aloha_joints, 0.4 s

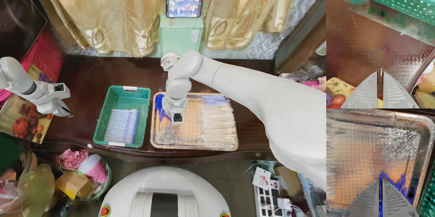R joints 37 -4 -123 -46 -20 46 42, 570 -19 15, 11 2 -99, -13 99 0, 6. L joints -56 52 148 -70 -44 19 -45, 546 491 47, 10 5 -99, -92 -37 -11, 13. Camera 241 -4 722, 46 5 -89, 6 -100 -2
[-0.981, 0.916, 2.579, -1.222, -0.772, 0.340, -0.784, 0.11, 0.644, -0.065, -2.147, -0.804, -0.351, 0.807, 0.736, 0.05]

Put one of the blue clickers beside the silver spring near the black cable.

[-0.981, 0.916, 2.579, -1.222, -0.772, 0.340, -0.784, 0.11, 0.663, -0.085, -2.143, -0.847, -0.338, 0.795, 0.755, 0.00]
